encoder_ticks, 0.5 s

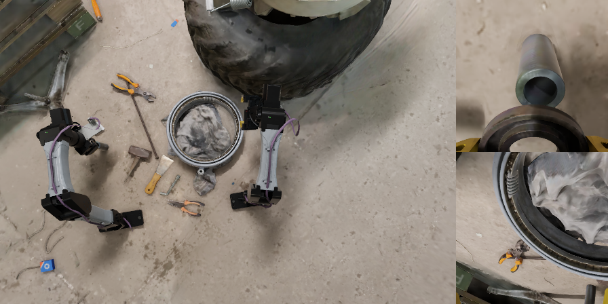R joints -14 94 103 -84 -29 87, 339 -305 275, 34 41 -85, -94 20 -28, 68. L joints 5 107 96 -79 0 60, 346 334 149, -1 0 -100, -82 -57 0, 46. Camera 111 -217 1361, 8 -1 -100, -17 -99 -1
1886,3121,3223,1094,1721,3039,68,2109,3263,3139,1148,2048,2736,46

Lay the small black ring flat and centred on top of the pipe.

1886,3121,3223,1094,1721,3039,68,2106,3260,3011,1270,2048,2731,0
